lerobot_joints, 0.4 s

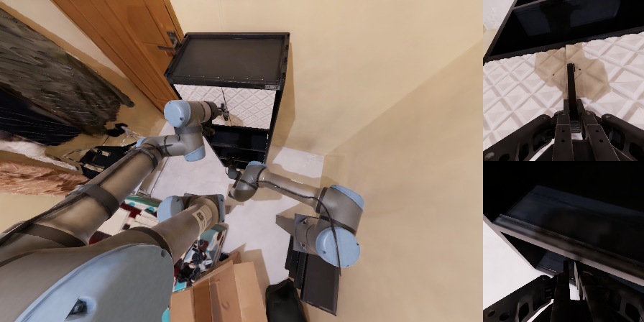R joints -19 -207 -46 12 61 41, 472 276 297, 60 25 -76, 37 -93 -1, 11. L joints -77 -77 -141 -13 73 198, 492 201 1062, 66 -14 -74, 21 98 0, 13. Camera 71 -20 1598, 31 15 -94, 18 -98 -10
{"right_j1.pos": -18.7, "right_j2.pos": -206.9, "right_j3.pos": -45.7, "right_j4.pos": 11.7, "right_j5.pos": 60.8, "right_j6.pos": 41.0, "right_grip.pos": 12, "left_j1.pos": -76.7, "left_j2.pos": -76.6, "left_j3.pos": -140.5, "left_j4.pos": -13.3, "left_j5.pos": 72.9, "left_j6.pos": 198.4, "left_grip.pos": 14}

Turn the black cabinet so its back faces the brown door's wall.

{"right_j1.pos": -19.4, "right_j2.pos": -207.9, "right_j3.pos": -40.8, "right_j4.pos": 7.1, "right_j5.pos": 60.4, "right_j6.pos": 42.4, "right_grip.pos": 12, "left_j1.pos": -74.1, "left_j2.pos": -77.9, "left_j3.pos": -139.5, "left_j4.pos": -14.6, "left_j5.pos": 70.1, "left_j6.pos": 202.0, "left_grip.pos": 0}
